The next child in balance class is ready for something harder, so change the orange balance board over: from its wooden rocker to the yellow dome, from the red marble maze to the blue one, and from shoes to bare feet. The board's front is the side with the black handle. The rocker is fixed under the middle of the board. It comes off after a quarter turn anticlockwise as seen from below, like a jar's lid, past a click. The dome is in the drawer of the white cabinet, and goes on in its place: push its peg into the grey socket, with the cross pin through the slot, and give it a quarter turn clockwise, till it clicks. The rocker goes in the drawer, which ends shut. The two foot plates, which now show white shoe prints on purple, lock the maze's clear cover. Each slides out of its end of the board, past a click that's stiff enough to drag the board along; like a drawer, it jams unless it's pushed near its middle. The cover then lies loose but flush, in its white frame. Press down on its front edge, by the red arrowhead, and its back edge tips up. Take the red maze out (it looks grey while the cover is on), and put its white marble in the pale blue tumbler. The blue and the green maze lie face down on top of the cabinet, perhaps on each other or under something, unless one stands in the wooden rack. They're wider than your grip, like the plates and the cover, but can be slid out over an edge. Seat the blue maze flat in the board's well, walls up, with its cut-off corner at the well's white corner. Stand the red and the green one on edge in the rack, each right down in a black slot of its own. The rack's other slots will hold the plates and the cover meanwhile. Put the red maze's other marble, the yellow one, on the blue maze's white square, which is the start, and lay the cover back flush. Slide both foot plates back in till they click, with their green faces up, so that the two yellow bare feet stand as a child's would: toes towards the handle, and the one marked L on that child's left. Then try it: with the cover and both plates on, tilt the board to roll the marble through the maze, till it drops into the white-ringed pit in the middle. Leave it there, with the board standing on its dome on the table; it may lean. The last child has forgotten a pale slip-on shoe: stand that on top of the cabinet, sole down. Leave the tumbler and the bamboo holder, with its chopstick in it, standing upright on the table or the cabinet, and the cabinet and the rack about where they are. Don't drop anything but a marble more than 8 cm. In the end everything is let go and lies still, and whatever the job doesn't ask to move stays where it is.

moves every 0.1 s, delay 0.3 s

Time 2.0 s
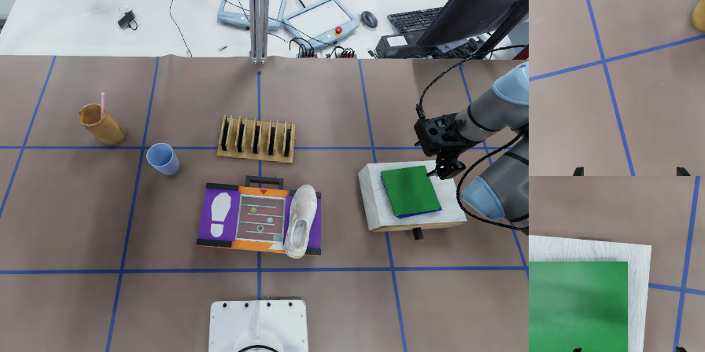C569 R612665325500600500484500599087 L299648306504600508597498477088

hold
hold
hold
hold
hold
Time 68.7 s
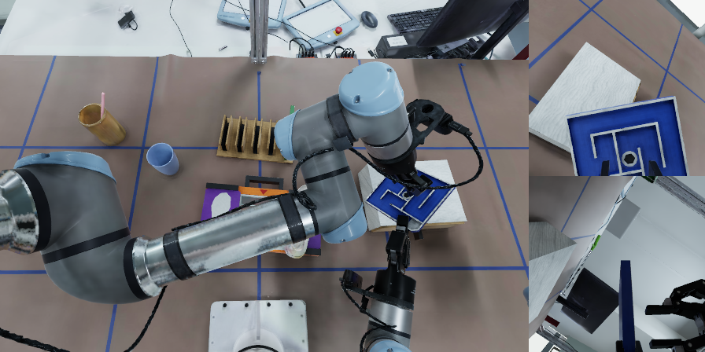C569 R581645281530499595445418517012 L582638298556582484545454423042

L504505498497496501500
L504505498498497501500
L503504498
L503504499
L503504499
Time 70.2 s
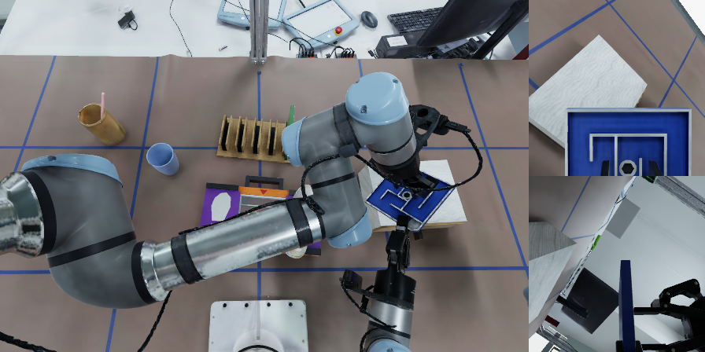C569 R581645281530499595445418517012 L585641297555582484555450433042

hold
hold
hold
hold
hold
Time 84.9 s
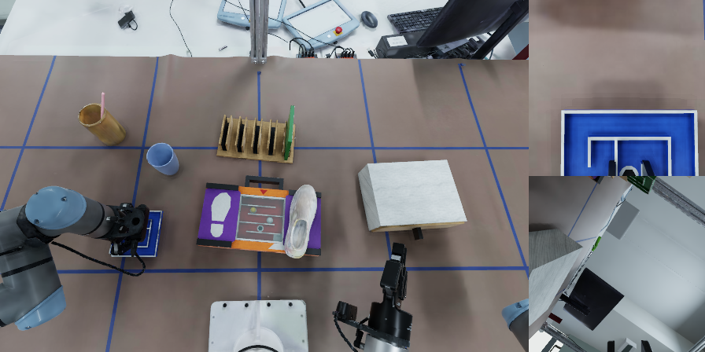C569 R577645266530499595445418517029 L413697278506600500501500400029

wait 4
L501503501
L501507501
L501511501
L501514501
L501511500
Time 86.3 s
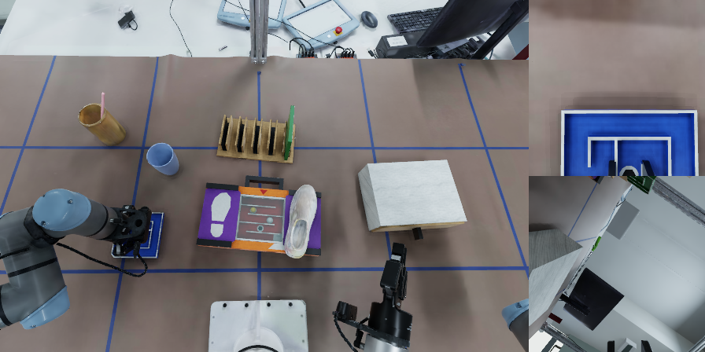C569 R577645266530499595445418517029 L412701278505600500501500400029

L500500500500501500506
hold
hold
hold
hold
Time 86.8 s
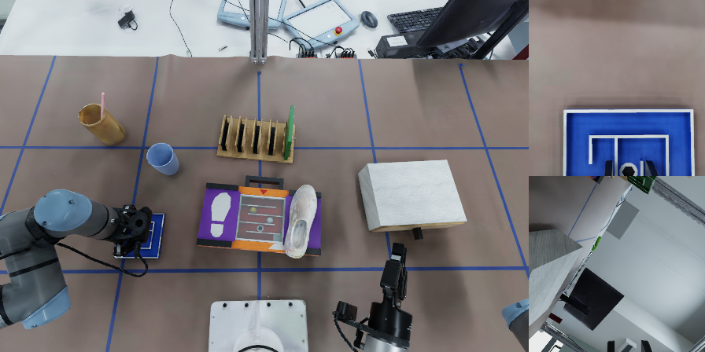C569 R577645266530499595445418517029 L412702278505600500501500400036

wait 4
L500492501
L500485501
L501467501
L500451501
L500439500501499500495
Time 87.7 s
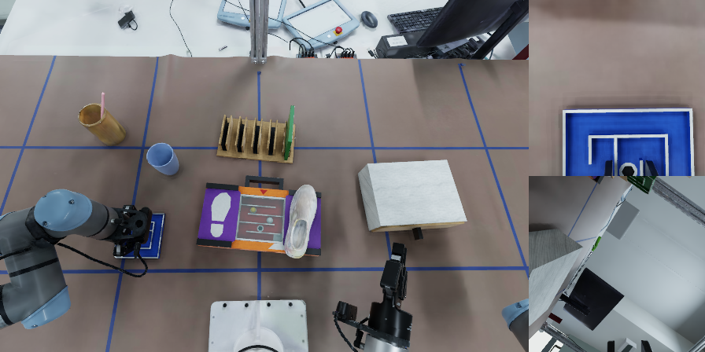C569 R577645266530499595445418517029 L412701278505600500500500400036

L499431500501499500495
L499427500500499500492
L499425500
L499424500500500500493
L499424500500500500494
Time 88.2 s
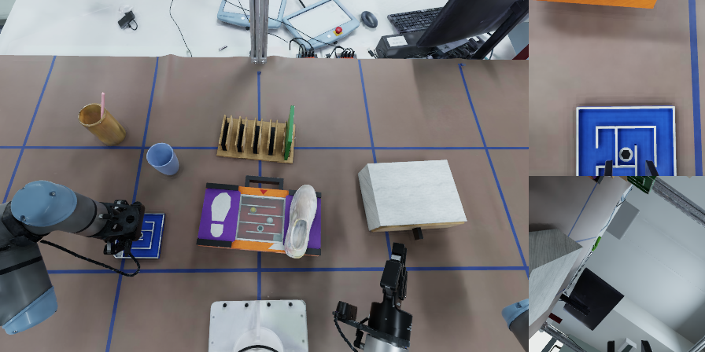C569 R577645266530499595445418517029 L413689278505600500500500400036

L499442500
L499460500
L499477500
L500488500
L500495500
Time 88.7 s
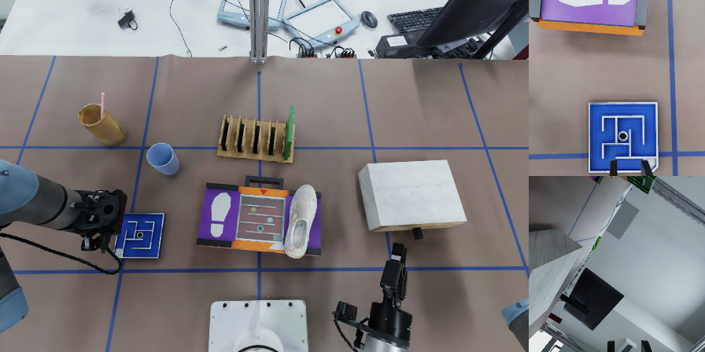C569 R577645266530499595445418517029 L413666278505600500501500400026

hold
L500503500
L500505500
L500505500
L500505500
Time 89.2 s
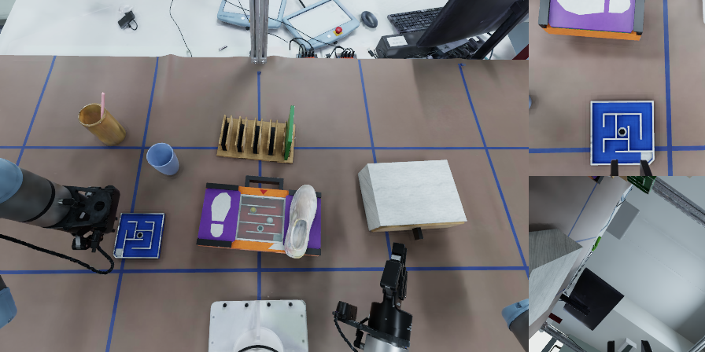C569 R577645266530499595445418517029 L412660278505600500501500400025

L499504500
L499502500
L500501500
hold
hold
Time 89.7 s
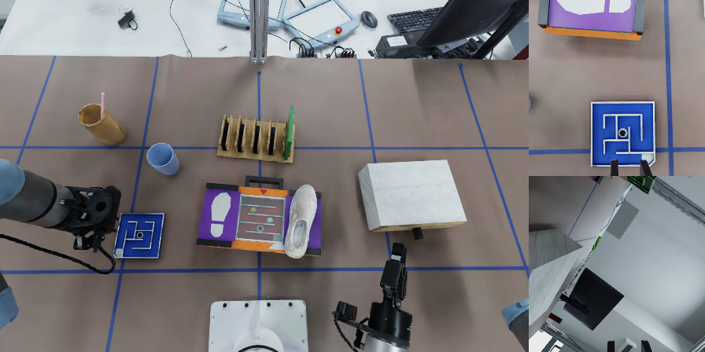C569 R577645266530499595445418517029 L413662278505600500501500400025

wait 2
R503499501500502502500
R511498505502506506500
R524496509504514512500
R538495513506523519500
R552497515508533527500
R561501513510541535500
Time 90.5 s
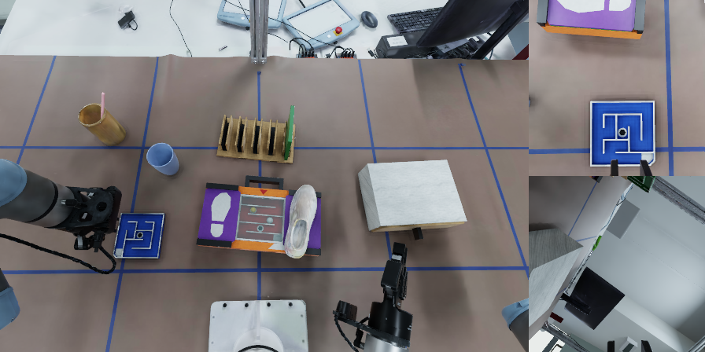C569 R577645266531499595446418517029 L412662278505600500501500400025

R564507509511548542500
R559515504510553548500
R547523499509556553500
R529530496507557557500
R507532495505556560500
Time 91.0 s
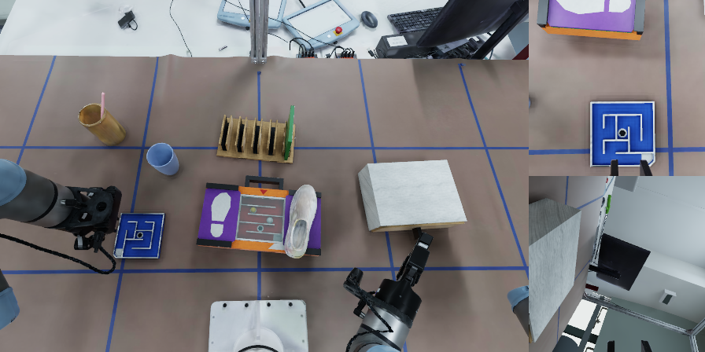C569 R593644270562506578481405523029 L413662278505600500501500400025

R483529497503553562500
R461522501501548563500
R444511506500542562500
R433499510499535559500
R429487513499528554500
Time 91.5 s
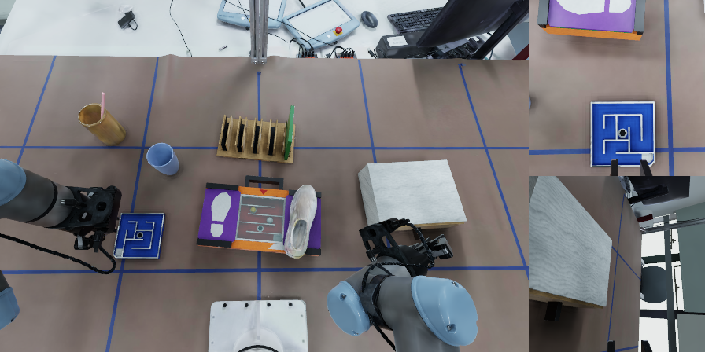C569 R602651270582541540541409510029 L413662278505600500501500400025

R433479514499521547500
R442476513499515538500
R456478510499510528500
R472484507499506518500
R484490504500503510500
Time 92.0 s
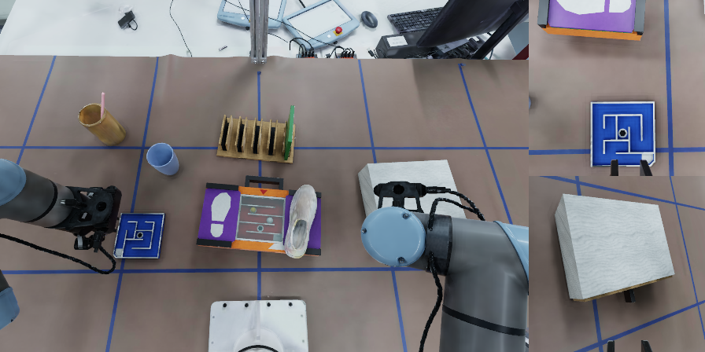C569 R585653271552585510585450485029 L413662278505600500501500400025

R492494503500501505500
R496497502
R498498501
hold
hold
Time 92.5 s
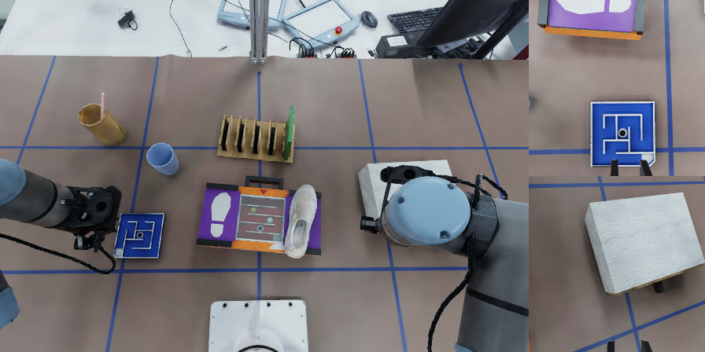C569 R575648274532595506593470478029 L413662278505600500501500400025

hold
R470504502500502506500
R404508506499505519500
R340505507497508531500
R353504506497507528500
R387501503497505521500
R402495501497504518500
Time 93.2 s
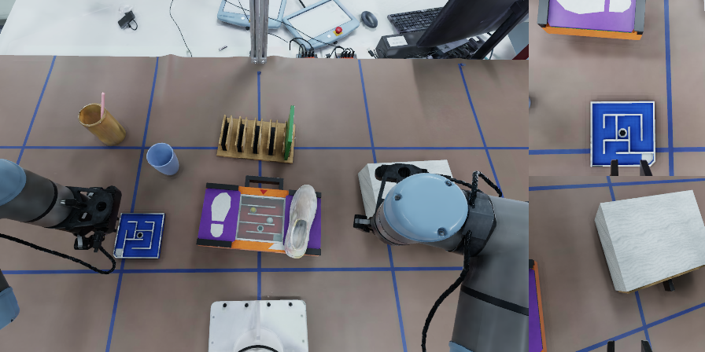C569 R566648274525597505594476477029 L413662278505600500501500400025

R436496499497503511500
R456497499498502508500
R475499499499501504500
R487501499
R494501499
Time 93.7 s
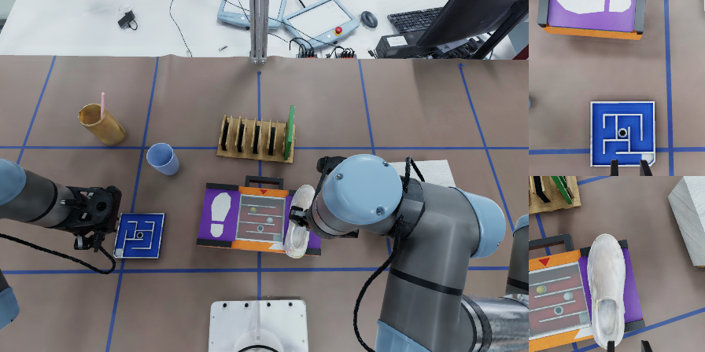C569 R531648275502600502596498472029 L413662278505600500501500400025

R497502499
R499502499
hold
hold
hold
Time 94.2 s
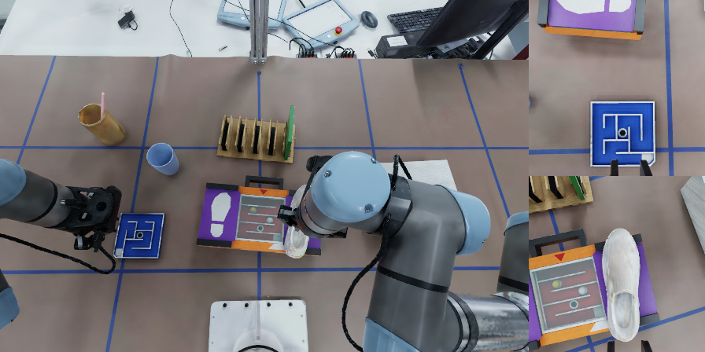C569 R526648275500600501596501472029 L413662278505600500501500400025

hold
hold
R502505503500500500512
R503511505500500500512
R503516507500500500512
R503519509500500500525
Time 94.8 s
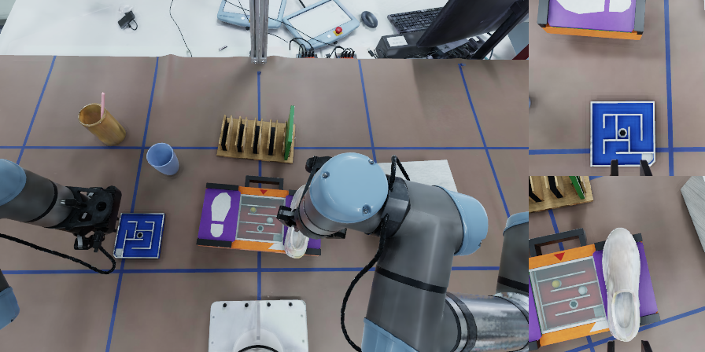C569 R526648275500600501596500471029 L413662278505600500501500400025

R503521510500500500517
R503521510500500500513
R503522510500500500526
R504522511500500500517
R504522511500500500513
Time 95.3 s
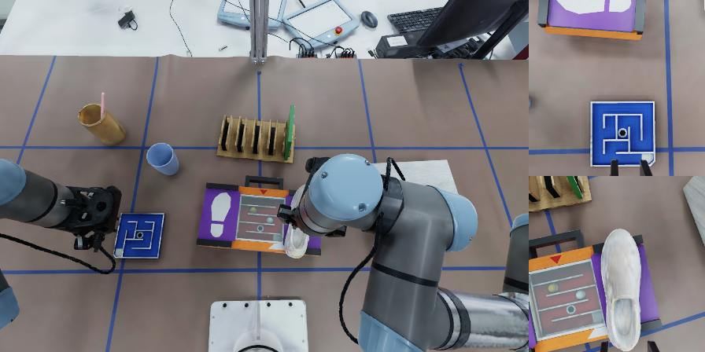C569 R526652276500600501596500471041 L413662278505600500501500400025

R504522511500500500525
R503522511500501500517
R503522510500501500513
R503523509500501500521
R503523508500500500513
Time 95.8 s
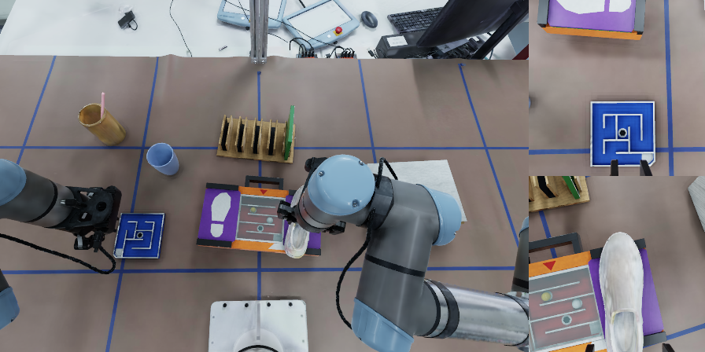C569 R527659280500600501596500471066 L413662278505600500501500400025

R503523507500500501508
R502523506500500501508
R501523505
R501522504
R501522503
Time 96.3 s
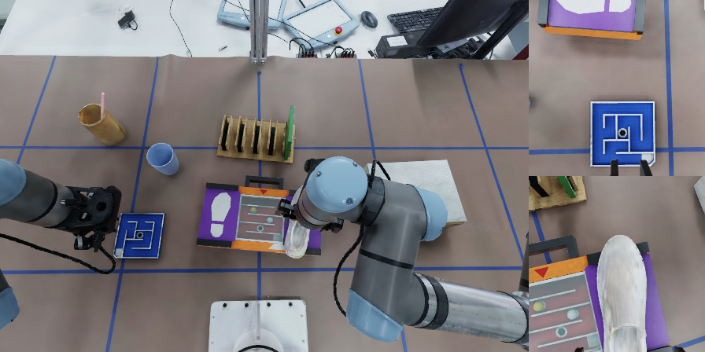C569 R528666282500600501596500471086 L413662278505600500501500400025

R500523501
R500522501
R500523500
R500523500
R500522500
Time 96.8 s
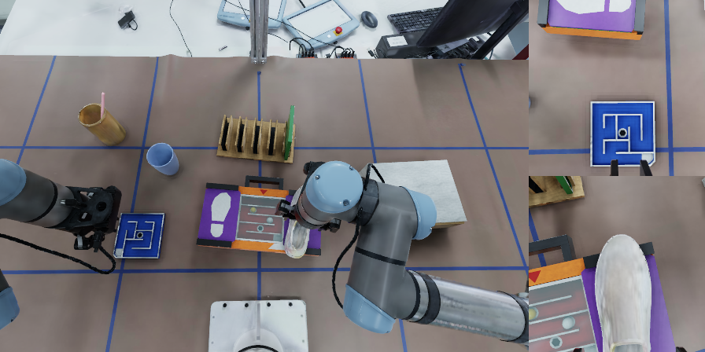C569 R529673283499600501596501471087 L413662278505600500501500400025

R500522500
R500523500
R500522500
R500517500
R500511500
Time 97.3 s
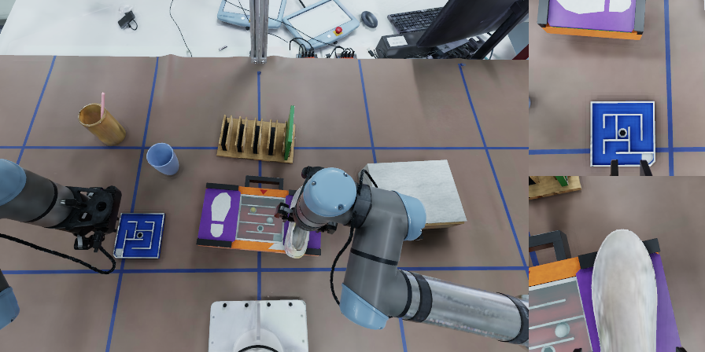C569 R529679283499600501596501471087 L413662278505600500501500400025

R500506500499500500460
R500503500499500500460
R500502500500500500460
hold
R499500501500500500460
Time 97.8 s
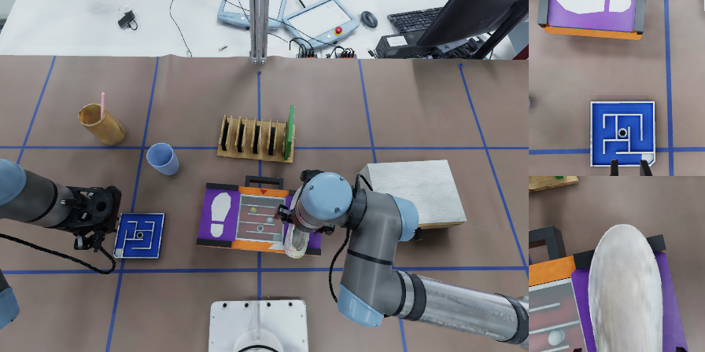C569 R529684283499600501596501471087 L413662278505600500501500400025

R500500501500500500460
R500500501500500500460
R500499501500500500460
hold
hold
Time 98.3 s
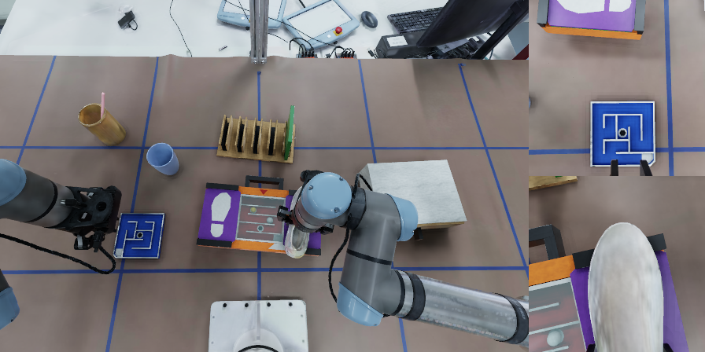C569 R529685283500600501596501471064 L413662278505600500501500400025

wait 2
R500480500
R500461499
R499443499
R499431499
R500425499
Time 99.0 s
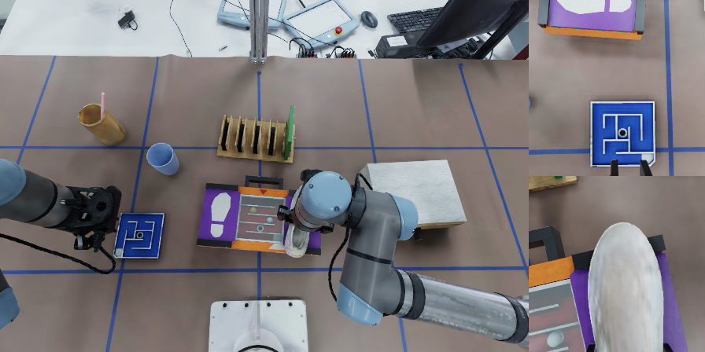C569 R529684283500600501596500471064 L413662278505600500501500400025

R500422499
R500440498
R500459498
R500477499
R500488499
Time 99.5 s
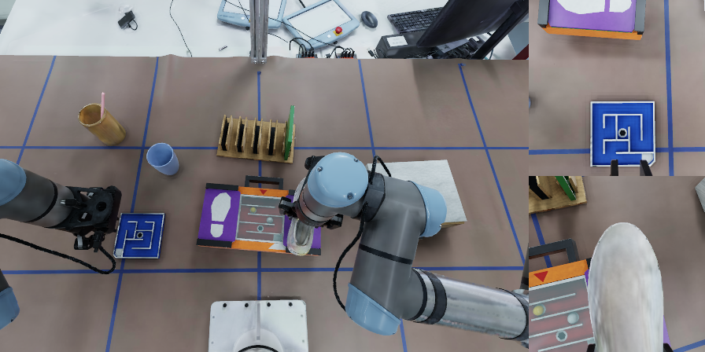C569 R529664283500600501596500471064 L413662278505600500501500400025

R500494499
R500497499
hold
hold
R500502500
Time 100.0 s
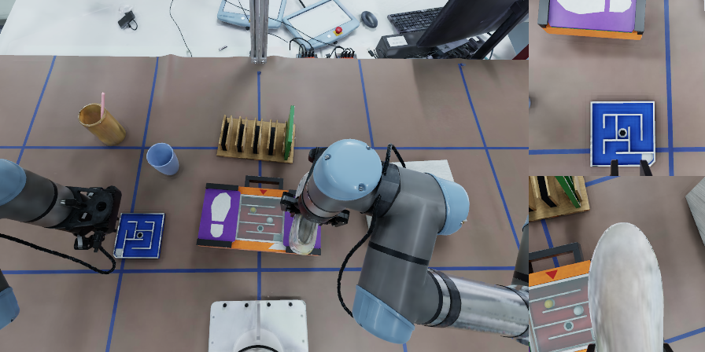C569 R529656283500600501596500471064 L413662278505600500501500400025

R500502500
R500502500
R500502500
R501502500
R501502500
hold
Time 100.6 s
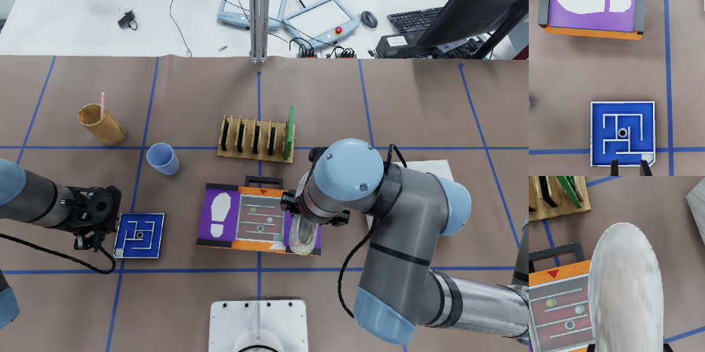C569 R528655283499600501596501471064 L413662278505600500501500400025

hold
hold
hold
hold
R504502504500502500490
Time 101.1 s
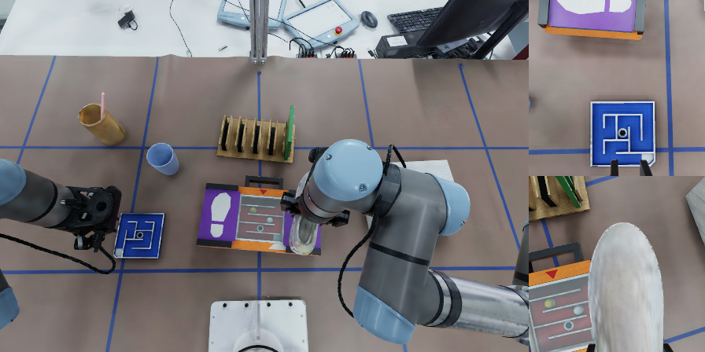C569 R529656283500600501596501471064 L413662278505600500501500400025

R516508513500509499490
R535517528500518499490
R558527544500530499490
R584535558500541499490
R608539567500550499490
R590531554500541499490
R605530554501545500490
R618527551501549500490
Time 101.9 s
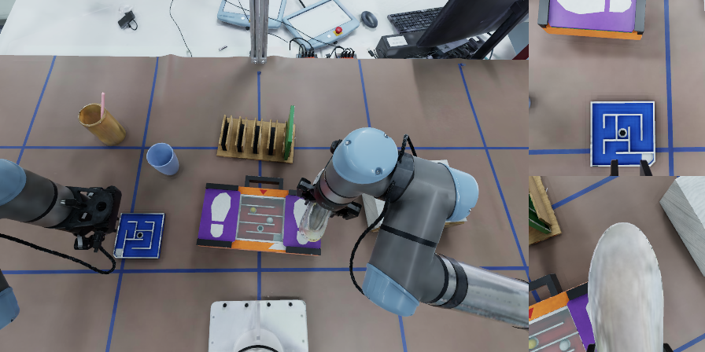C569 R538661290501600501589500455064 L413662278505600500501500400025

R596520539501539500490
R609519537501543501490
R613516531500544501490
R617514526500545502490
R609511520500542502490
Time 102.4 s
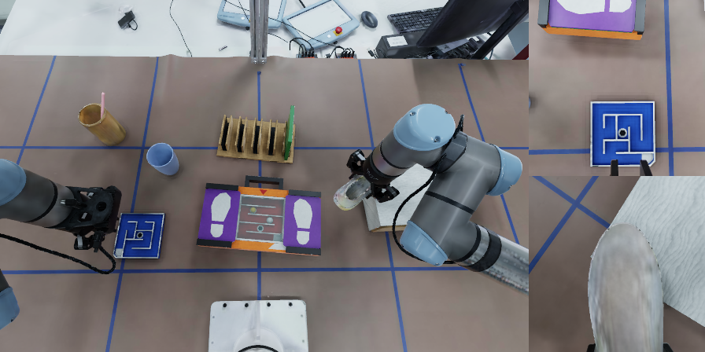C569 R569671308502600501558499419064 L413662278505600500501500400025

R586507513500533502490
R558504507501522501490
R534502504501513501490
R518500502500507501490
R509500501500503501490
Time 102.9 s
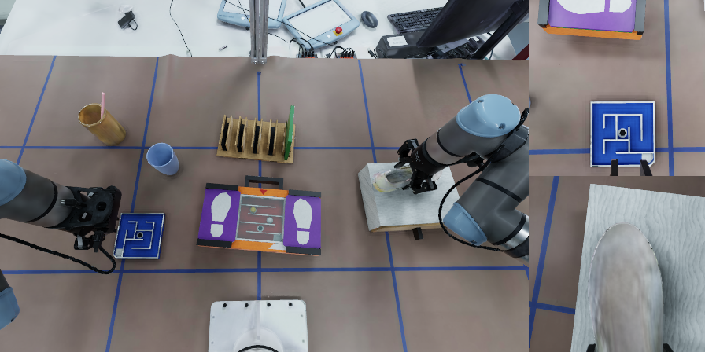C569 R603675317500600500515500401064 L413662278505600500501500400025

R504499501
R502499501
hold
hold
hold
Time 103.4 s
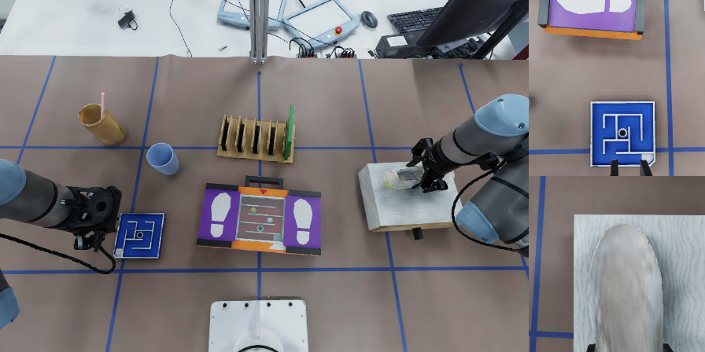C569 R610676317500600500507500400064 L413662278505600500501500400025

R499504500
R499507500
R499511500
R499513499
R499514499
R499515500
R499512500
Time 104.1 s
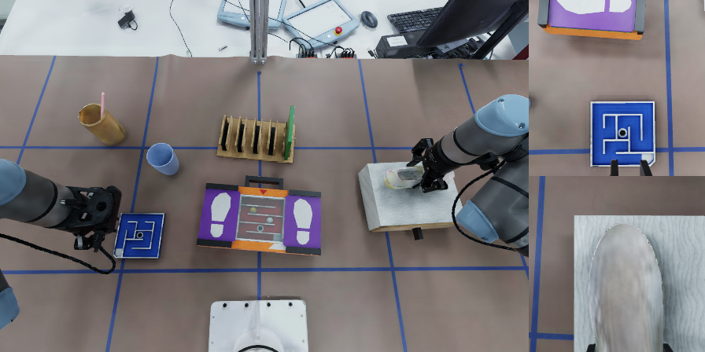C569 R610677318499600500507500400064 L413662278505600500501500400025

R499508500
R498505500500500499515
R498503499500500499515
R498502499500500499515
R499501499500500500515
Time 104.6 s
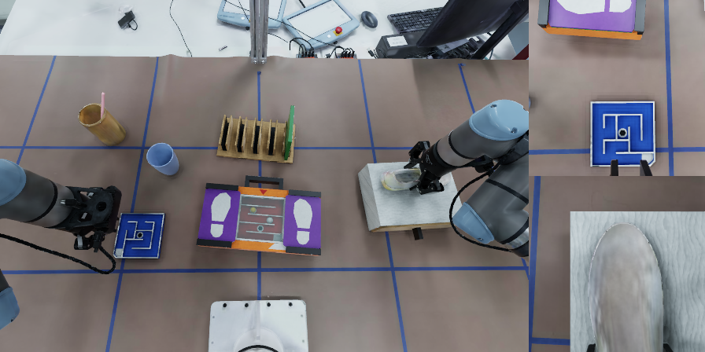C569 R610680318499600500507500400064 L413662278505600500501500400025

R499500499500500500515
hold
hold
hold
hold
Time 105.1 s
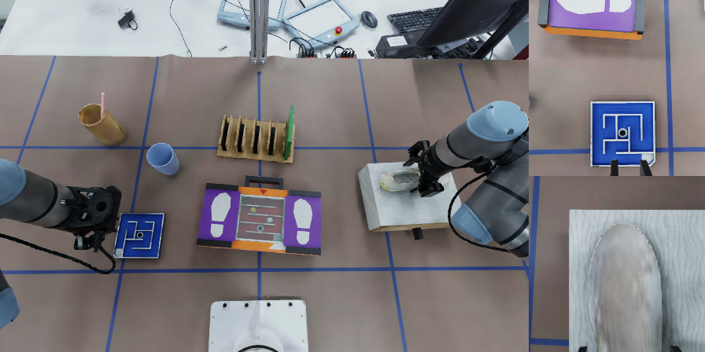C569 R610681317500600500507500400079 L413662278505600500501500400025

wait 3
R500481500
R500461501
R501443501
R501431501
R501424500500500500505
R500421500500500500505
R500420500500500500508
R500419500500500500508
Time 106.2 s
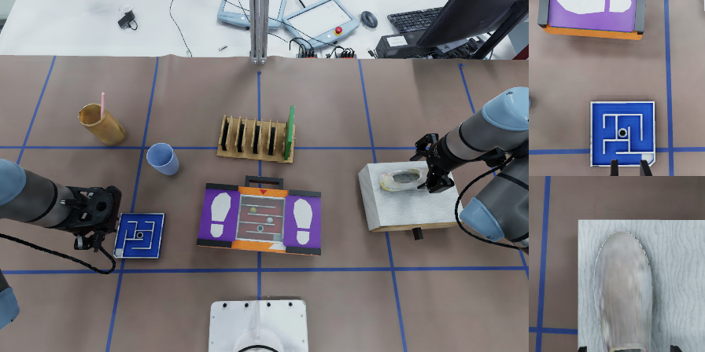C569 R610671318500600500507500400079 L413662278505600500501500400025

R500438500
R501458500
R501476500
R501488500
R500494500
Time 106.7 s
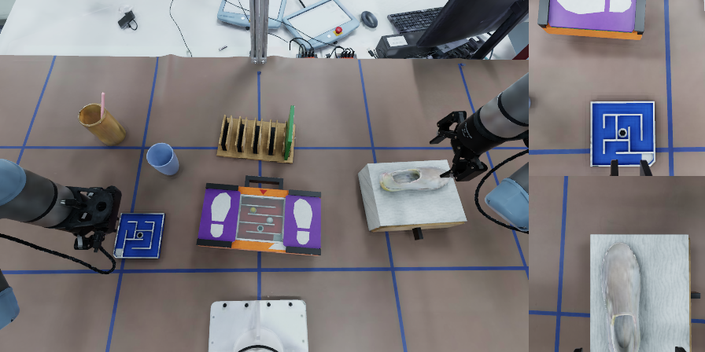C569 R610646318500600500507500400086 L413662278505600500501500400025

R500497500
hold
hold
hold
hold
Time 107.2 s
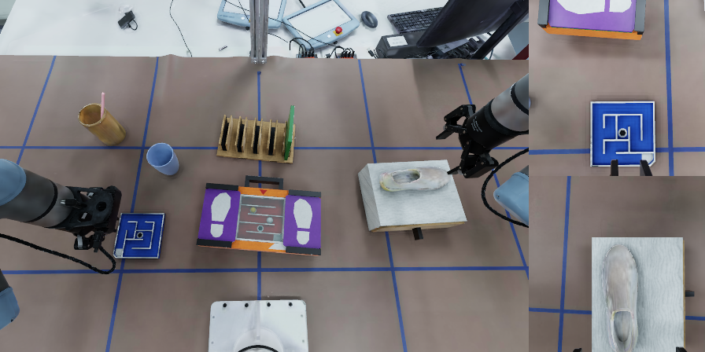C569 R610642317500600500507500400087 L413662278505600500501500400025

hold
R500501500500500500460
R500501500500500500460
R500501500500500500460
hold
R500501500500500500460
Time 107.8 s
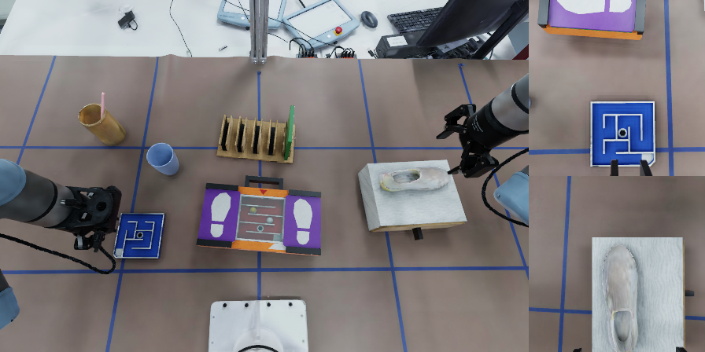C569 R610642318500600500507501400087 L413662278505600500501500400025

R501501500500500500462
R501501500500500500476
R500500500500500500478
R500500500500500500485
hold
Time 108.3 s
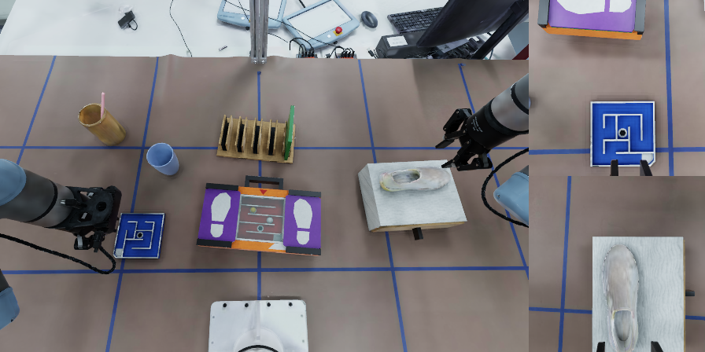C569 R610642318499600501507501400047 L413662278505600500501500400025

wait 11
R495503500
R480510502
R456522503502501501500
R427536503502501502500
R397549498503502504500
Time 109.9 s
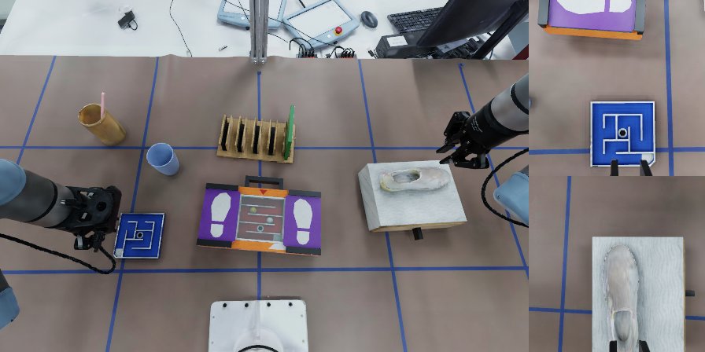C569 R609642318499600501507501400024 L413662278505600500501500400025

R370559488503503507500
R392548488503503506500
R376551475502504509500
R409536479502503507500
R390540466501505509500
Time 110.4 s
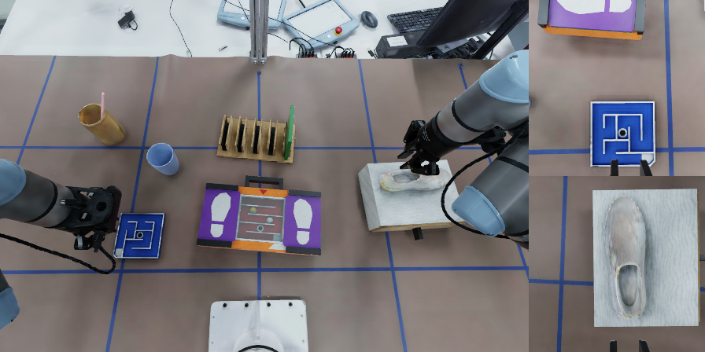C569 R587653317497600503505503400024 L413662278505600500501500400025

R375542452500506512500
R397534458499505510500
R388533447498506512500
R391529441497506512500
R397525440496506512500
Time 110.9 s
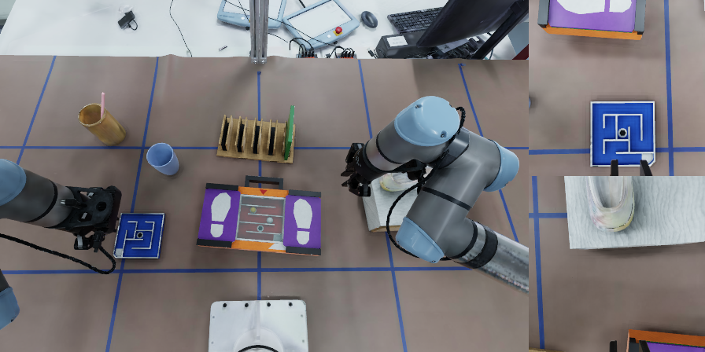C569 R554666309488599505501505400024 L413662278505600500501500400025

R415519448497506510500
R442513463497504507500
R465508477498503504500
R482504488
R492502494
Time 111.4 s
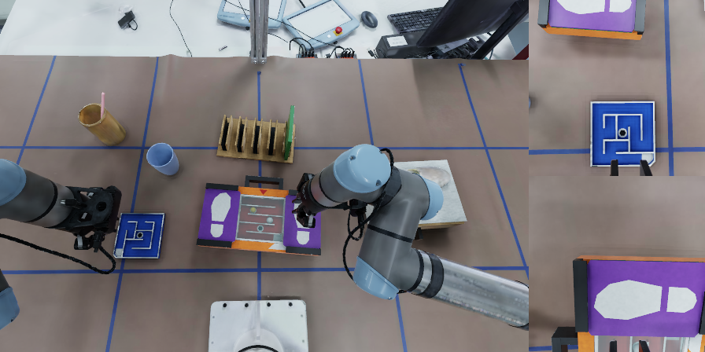C569 R523674292477597503494502400024 L413662278505600500501500400025

R496501497
R498501499
hold
hold
hold
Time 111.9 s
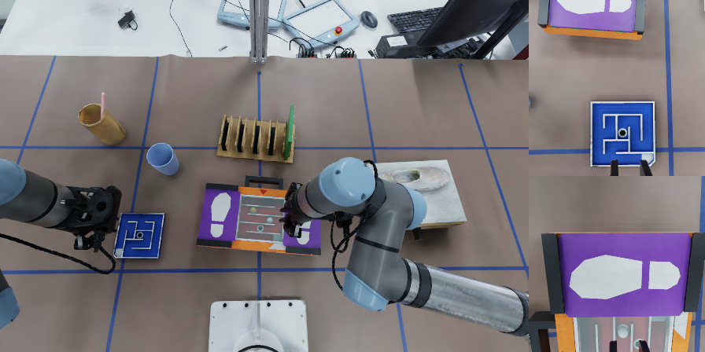C569 R516675288474597502492500400024 L413662278505600500501500400025

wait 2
L504503503500500499500
L518512512500501497500
L539524525500501495500
L565537540500502492500
L592546555500502490500
L617549567500502488500
L598538554500502490500
